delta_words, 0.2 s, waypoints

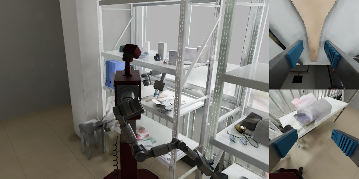R 501 931 1016, 74 67 0, 1 -2 -100, 74. L 232 809 2001, -33 91 -24, 61 0 -80, 47. Base. Head 50 46. Camera 825, 0 34 94, 100 0 0

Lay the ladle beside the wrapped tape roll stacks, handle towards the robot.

R right 0 L right 3 up 7 near 3 tipnear 1 cw 3 tipright 1 close 1 B500500500
